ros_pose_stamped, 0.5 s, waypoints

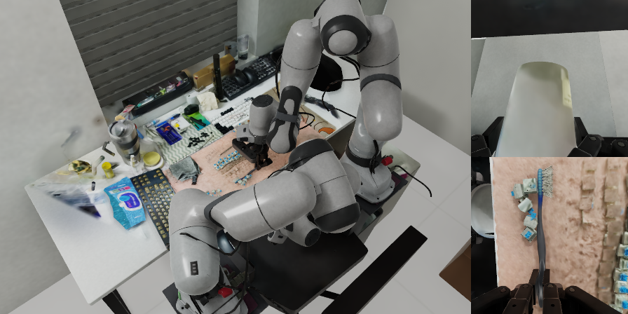R 280 -116 22, -1 1 -100, 100 1 -1, 9. L 193 -36 -80, 84 -7 -53, 8 100 0, 80. Camera -364 530 1176, 49 -40 -77, -63 -78 0
right_pose: {position: {x: 0.2800, y: -0.1163, z: 0.0217}, orientation: {x: -0.703, y: -0.711, z: 0.001, w: 0.004}}
right_gripper: {position: 0.0094}
left_pose: {position: {x: 0.1931, y: -0.0365, z: -0.0800}, orientation: {x: 0.036, y: 0.875, z: -0.018, w: 0.483}}
left_gripper: {position: 0.0800}

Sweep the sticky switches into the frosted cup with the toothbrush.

right_pose: {position: {x: 0.2686, y: -0.1197, z: 0.0217}, orientation: {x: -0.707, y: -0.707, z: -0.004, w: 0.005}}
right_gripper: {position: 0.0000}
left_pose: {position: {x: 0.1931, y: -0.0364, z: -0.0800}, orientation: {x: 0.035, y: 0.875, z: -0.017, w: 0.483}}
left_gripper: {position: 0.0395}
